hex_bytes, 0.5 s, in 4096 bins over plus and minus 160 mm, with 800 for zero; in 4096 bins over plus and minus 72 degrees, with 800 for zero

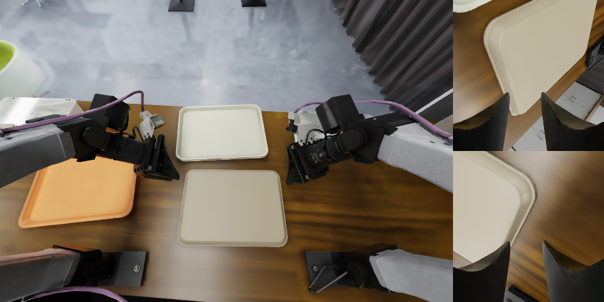R 193 492 166, -41 91 10, 86 35 38, 36. L -146 464 166, 72 69 5, 69 -71 -13, 35. Camera 552, 0 89 46, 100 0 0

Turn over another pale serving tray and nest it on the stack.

7E383588A8EC8068FA94D7EC7808AB8017D482A965
